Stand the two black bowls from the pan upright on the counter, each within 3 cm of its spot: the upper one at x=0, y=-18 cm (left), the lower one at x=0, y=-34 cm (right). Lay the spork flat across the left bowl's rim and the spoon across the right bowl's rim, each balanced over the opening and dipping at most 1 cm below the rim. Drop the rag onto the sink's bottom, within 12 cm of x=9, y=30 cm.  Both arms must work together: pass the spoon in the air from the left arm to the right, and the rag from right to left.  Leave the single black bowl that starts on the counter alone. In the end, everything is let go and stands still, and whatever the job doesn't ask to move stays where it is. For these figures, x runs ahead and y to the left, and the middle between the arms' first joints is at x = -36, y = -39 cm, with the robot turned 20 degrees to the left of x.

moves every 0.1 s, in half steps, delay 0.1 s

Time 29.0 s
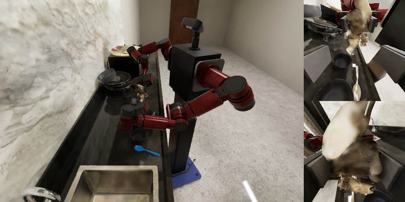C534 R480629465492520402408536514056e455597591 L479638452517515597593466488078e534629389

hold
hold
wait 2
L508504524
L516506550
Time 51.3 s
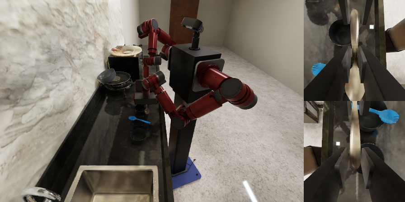C534 R490655476502591460400501497015e499538545 L490654460499586551600499503011e537637401

R502500501500500500486
R500500500500500500486
R500500500500500500486
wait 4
L500500500500500500534
L500500500500500500534
L500500500499500502522
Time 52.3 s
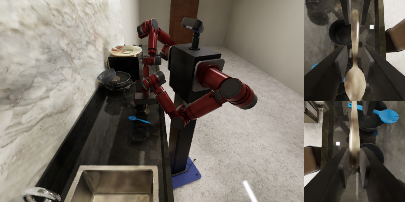C534 R490655476502591460400501497015e499538545 L490654461499586551600499503042e537637401

hold
hold
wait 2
L501480485
L500460470
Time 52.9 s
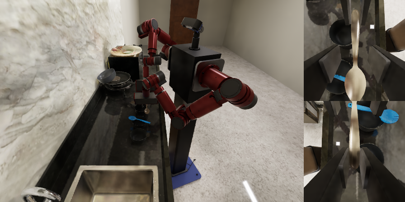C534 R490655476502591460400501497015e499538545 L491653459499586551600500503045e537636400

L497456437498496499500
L497462408494492500500
R487504519496496499490 L497472390491488501500
R474506537494492500490 L495480383491486501500
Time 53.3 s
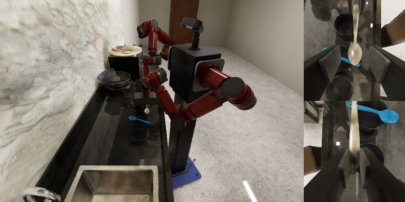C534 R489655477503591458400501495015e495539549 L491645442497588548600499508045e535633393

R454508562490490498490 L496486388491488501500
R442510577485486499490 L497486395491490501500
R449522571488488498490 L498490423494492500500
R458534557491492497490 L496492446496494501500
